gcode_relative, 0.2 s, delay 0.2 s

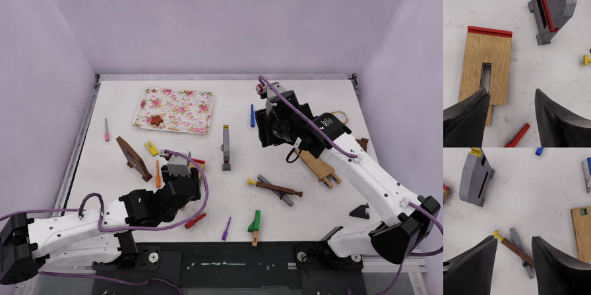R 291 -114 256, 67 25 -70, 36 -93 1, 38. L 199 114 143, 86 -23 -46, -17 -97 16, 52. Camera -189 24 952, 53 -1 -85, 0 -100 0

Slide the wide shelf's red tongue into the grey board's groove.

T1 G91 G1 X0.0 Y-0.4 Z0.1 A0.1 B0.2 C0.1 S38.3
T2 G91 G1 X-1.5 Y0.9 Z-12.1 A1.3 B-0.5 C-0.9 S52.3
